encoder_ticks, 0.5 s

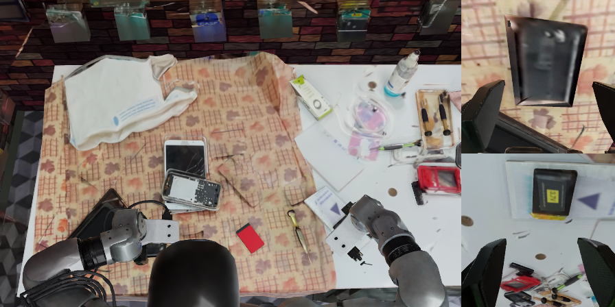R joints -73 -104 81 -10 -16 -18 56, 224 -330 100, 14 -22 -97, 80 60 -2, 57. L joints -69 66 -72 -33 -11 72 -58, 214 158 30, -3 0 -100, -100 -2 3, 76. Camera -5 -28 1027, 40 -2 -92, -4 -100 0
1223,864,2969,1937,1867,1844,2682,57,1262,2801,1225,1671,1928,2865,1383,76

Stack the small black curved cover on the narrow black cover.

1223,864,2969,1937,1867,1844,2682,57,1297,2779,1214,1711,1944,2834,1420,77
